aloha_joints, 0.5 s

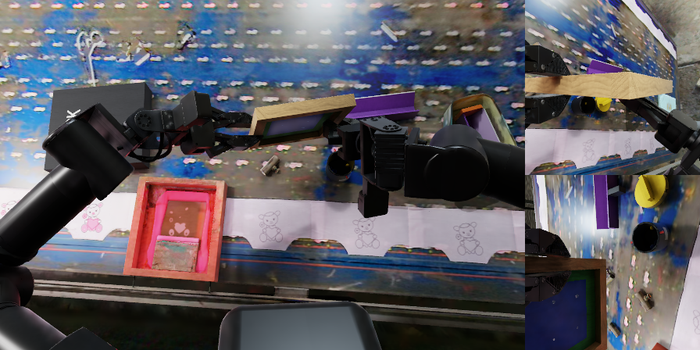R joints -97 -54 98 -121 47 -19 55, 494 -84 255, 58 26 -77, -23 96 16, 20. L joints -53 63 -48 -121 46 39 -39, 467 87 280, 26 -75 -61, -97 -21 -15, 24. Camera 153 -3 1015, 28 9 -95, 4 -100 -8
[-0.929, 1.107, -0.846, -2.106, 0.798, 0.675, -0.672, 0.23, -1.685, -0.945, 1.712, -2.110, 0.815, -0.324, 0.958, 0.20]

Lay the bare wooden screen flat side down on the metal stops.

[-0.926, 1.108, -0.846, -2.105, 0.798, 0.667, -0.671, 0.38, -1.687, -0.946, 1.711, -2.108, 0.815, -0.326, 0.958, 0.00]
